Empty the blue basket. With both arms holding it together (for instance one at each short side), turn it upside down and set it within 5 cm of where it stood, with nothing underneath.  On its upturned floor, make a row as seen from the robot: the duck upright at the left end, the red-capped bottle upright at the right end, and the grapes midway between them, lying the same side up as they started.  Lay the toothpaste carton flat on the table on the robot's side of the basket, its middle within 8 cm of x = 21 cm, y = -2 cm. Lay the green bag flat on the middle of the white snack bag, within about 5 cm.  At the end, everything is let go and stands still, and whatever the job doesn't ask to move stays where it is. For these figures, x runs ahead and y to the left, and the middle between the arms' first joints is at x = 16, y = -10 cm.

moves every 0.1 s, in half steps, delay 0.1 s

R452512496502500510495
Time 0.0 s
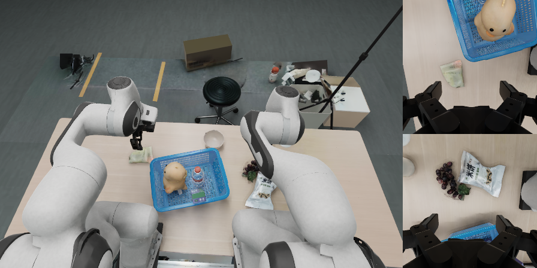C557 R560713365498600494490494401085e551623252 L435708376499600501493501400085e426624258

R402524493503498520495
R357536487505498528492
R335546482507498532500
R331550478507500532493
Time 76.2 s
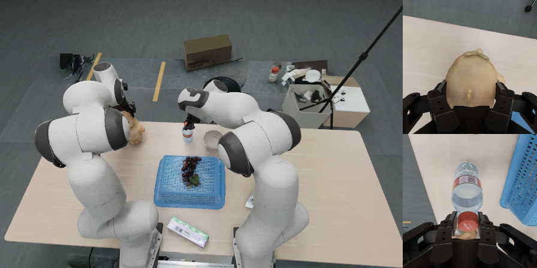C557 R475744422452588502495500400030e535628325 L397740433500600500599500511063e423624329

R515306479 L511308477
R522314467 L516322465
R547362436 L543374430498504502490
R570406407 L568418403496506504490
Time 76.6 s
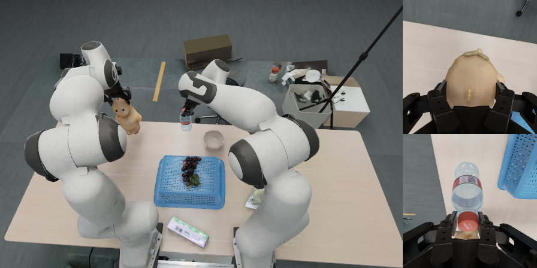C557 R475717423451587504495502400030e541622315 L399714432502600502599498511063e424619318

R596454373496500496490 L594458373496506504490
R617484346496500496490 L609482351496508504490
R622498324496500496490 L614492336498508506490
R621500310 L614492328498508506490
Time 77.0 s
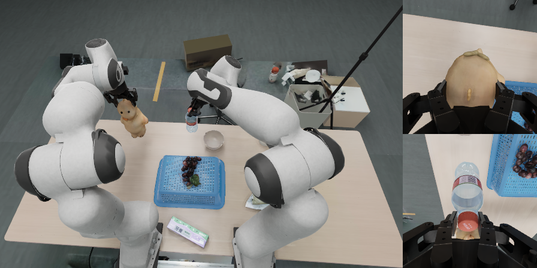C557 R485708412451587503494501400030e549617301 L412707420502600500600498507063e426616304

R605498299498494498490 L610490327500508506490
R588498292500492498490 L608488329502508506490
R570498286502490500490 L606488331502508504490
R558500283504488498490 L606490333502506502490
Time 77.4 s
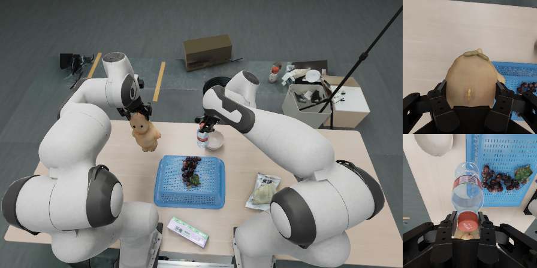C557 R497708389451587501495498400030e559617280 L430707400501600499600499502063e429617283

R545526316504490498490 L608492333502506500490
R537554352504494498490 L608494335504506500490
R531566400 L597508351504506500490
R525568441 L584522368504506500490
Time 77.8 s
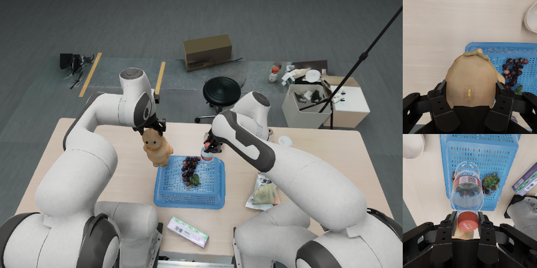C557 R502710366451587499501499400030e568622259 L447706379500600498600500497063e429622264

R519548469 L550532408
R511530483 L521540439
R507516488 L504530466
R506512490 L501518482
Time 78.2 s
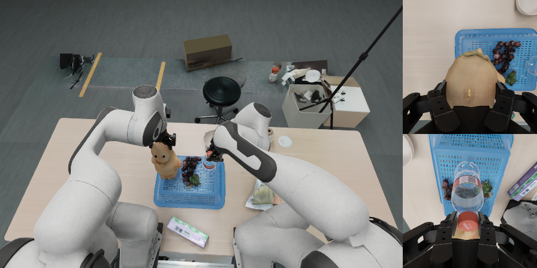C557 R504716362452588498499498400030e569624255 L455710367499600499600501494063e426627252

R506510490 L504508490
R506512490 L506502492
R505512488 L506500492
R505512488 L506500492
R505512488 L506500492
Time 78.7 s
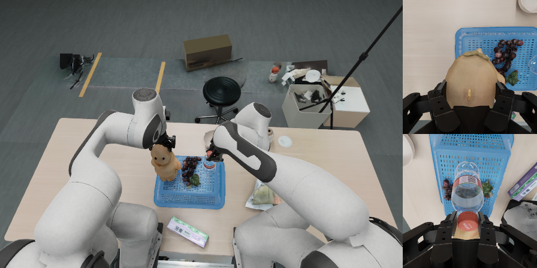C557 R504716362452588499499498400030e569624255 L454712366499600499600501495062e426628252

R505512488 L504500492
R505512488 L502500494
R505510488
R506504490
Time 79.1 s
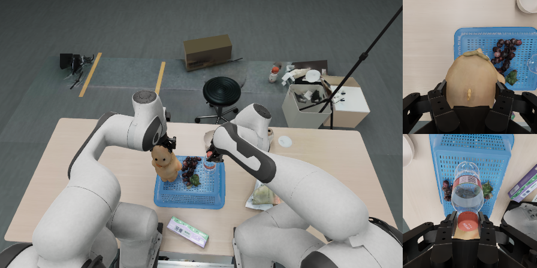C557 R504717362452588499500499400030e569624255 L455712365499600500600501495062e425629250

R504500494
R502496498
hold
hold
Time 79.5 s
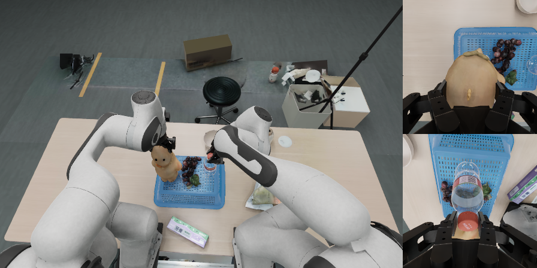C557 R504718360452588500500500400030e570625253 L455712365500600500600500495062e425629250

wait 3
R500506502 L500506502
R500512502 L500514502
R500520502 L500520502
R500526500 L500524502
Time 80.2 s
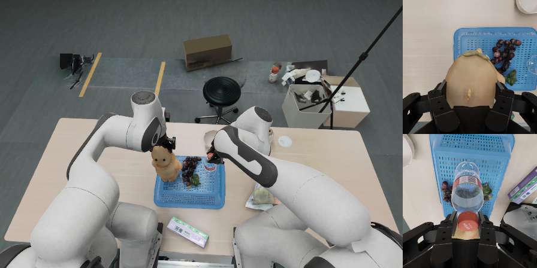C557 R505718360452588500500501400030e570625253 L455712365500600501600500495062e425629250

R498526502 L502524502
R496524502 L502522502
R494518502 L502516502
R494514504 L504512502
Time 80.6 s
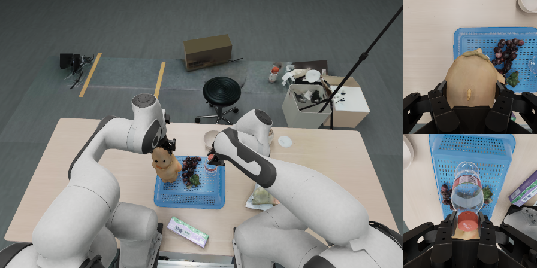C557 R505721360452588501500501400030e570625253 L455715365500600501600500495062e425629250

R492510504 L504508502
R492508504 L504504502
R492506502498500500530 L504504502498500500523
R492506502498500500530 L504504502500500500523
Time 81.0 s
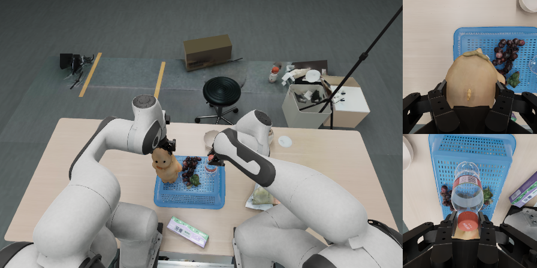C557 R505722360452588501500501400030e570624254 L455716365500600501600500495062e425628251

R492506502498500500529 L504504502500500500523
R492506502498500500521 L504504500498500500514
R492506502496500500513 L502504500498500500506
R492506500496500500505 L502504500
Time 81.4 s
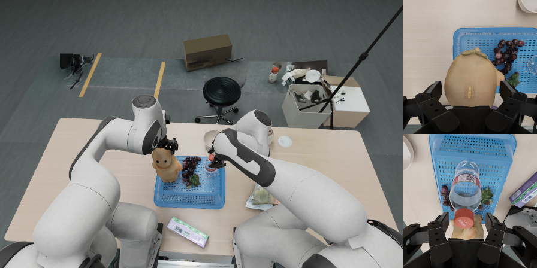C557 R505722360452588501500501400057e570624254 L455716365500600501600500495085e425628251

R492482502 L502480500
R492456502 L502456500
R494432502e491512472 L502432498
R496412498e492516464 L500414496
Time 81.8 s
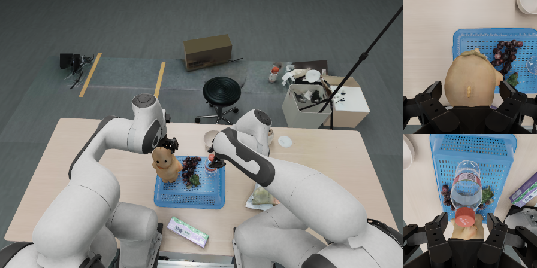C557 R505720361452588501500502400059e570624254 L455714366501600501600500495085e425628250

R510410496 L488412495
R522412493 L474416495
R544426490494502498500 L452428496
R562436489494502496500 L432438497496500506500
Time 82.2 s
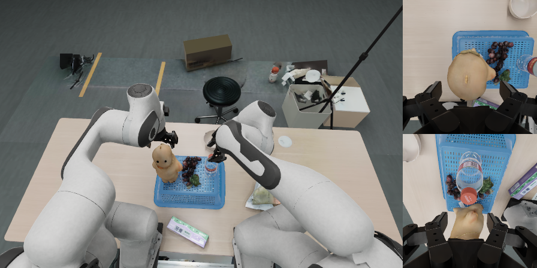C557 R505709362451587502501503400059e569627249 L456703366503600502600498496085e424630249

R574442489494502496500 L418444498496500506500
R578442488494502496500 L414446498496502506500
R558456489494502496500 L434458497496502506500
R537470488494500496500 L454472494496502506500
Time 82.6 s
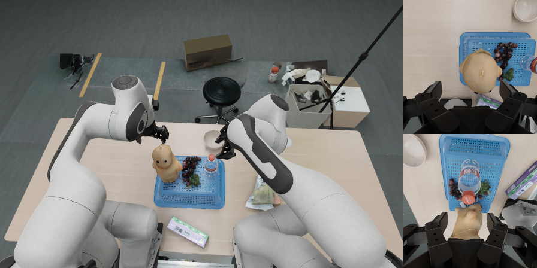C557 R513701361451587502500503400059e569629244 L447696367503600502600497497085e424631247

R522484489494498496500 L472484493494504508500
R516492489494498496500 L480490491494504508500
R516494491494498496500 L480492493494504508500
R516494491494498496500 L480492493494504508500
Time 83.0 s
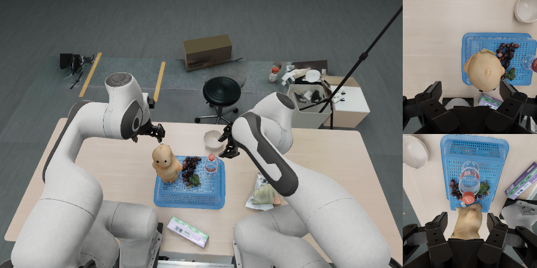C557 R515699361450587503500503400059e569630242 L445694367503600502600497497085e424631246

R516494491494498496500 L480492493494504508500
R516494491494498496500 L480492495494502508500
R516494491494498496500 L480492495494502508500
R512492493494500496500 L482492495494502508500
R508492496 L482492495494502508500
R502494498 L482492495494502508500
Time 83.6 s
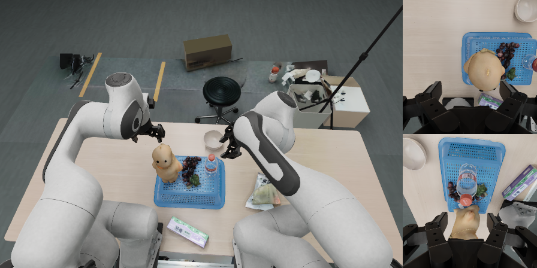C557 R517699360451587501501501400059e569631242 L445694366503600502600497497085e424631246

L482492495494502508500
L482492495494502508500
L484492497496502506500
L488494501
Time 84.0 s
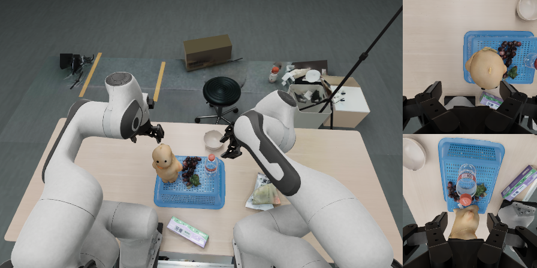C557 R517699360452587500501501400059e569631242 L444693366501600501600499496085e425631246

L494498502
hold
hold
hold
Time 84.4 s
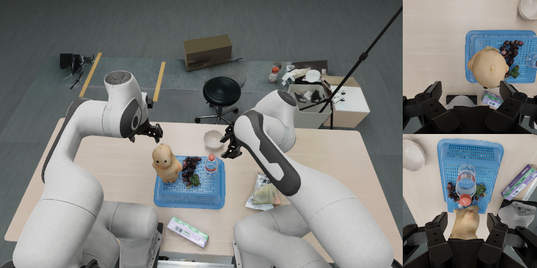C557 R517698360452588500500500400059e569631242 L443693366501600501600499496085e425631246

hold
hold
hold
hold
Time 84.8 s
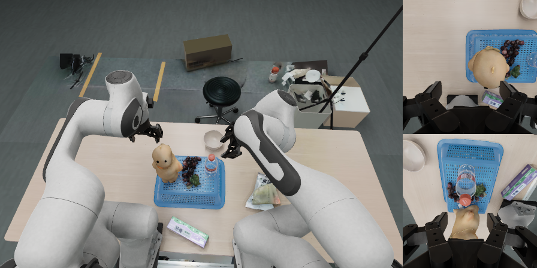C557 R517698360452588500500500400059e569631242 L443693366500600500600500496085e426631247

hold
hold
hold
hold
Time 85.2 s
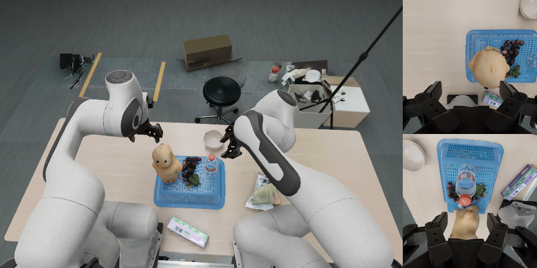C557 R517698360452588500500500400059e569631242 L443693366500600500600500496085e426631247

hold
hold
hold
hold
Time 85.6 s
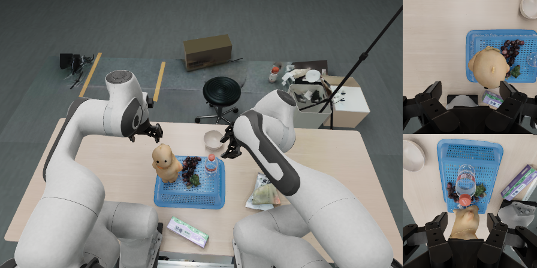C557 R517699360452588500500500400059e569630242 L443693366500600500600500496085e426631247

hold
hold
hold
hold
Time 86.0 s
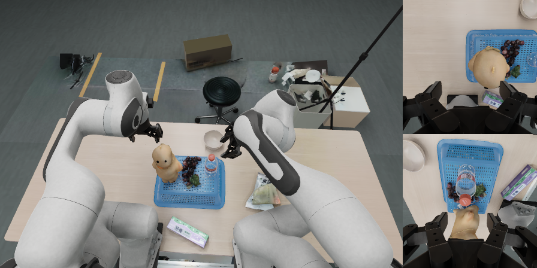C557 R517698360452588500500500400059e569630243 L443693366500600500600500496085e426631247

done
